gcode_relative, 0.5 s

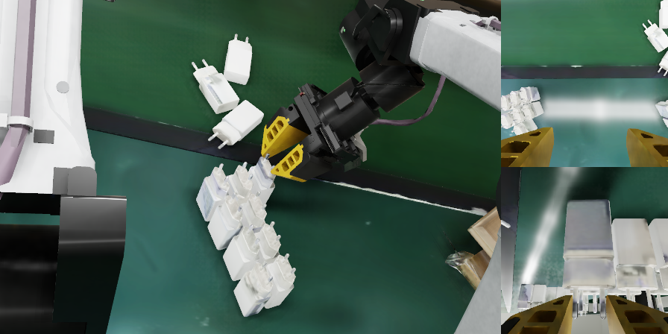R 295 -15 95, -27 55 -79, -89 -46 -2, 21. L 281 249 308, 48 0 -88, 0 -100 0, 47. Camera -173 159 704, 58 -18 -79, 6 -96 27

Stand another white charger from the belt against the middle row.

T1 G91 G1 X0.3 Y-0.3 Z-3.7 A0.2 B-0.1 C0.1 S0.0
T2 G91 G1 X0.0 Y0.0 Z0.0 A0.0 B0.0 C0.0 S48.5
